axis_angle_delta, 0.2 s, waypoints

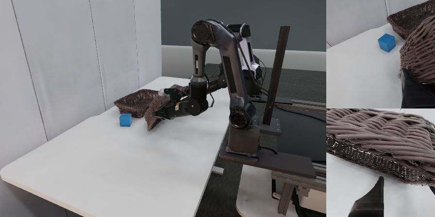R 315 -42 98, 87 23 -43, 30 -95 12, 76. L 342 215 113, 86 -30 -42, -41 -89 -21, 16. Camera -13 976 505, 36 -84 -40, -92 -39 -1

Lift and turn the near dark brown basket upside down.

right position: 1.2 -1.6 1.3; rotation: -0.59 -0.74 -0.31 6.0; gripper: 9.9
left position: -0.1 0.3 -0.4; rotation: -0.19 0.69 0.70 1.2; gripper: 0.0
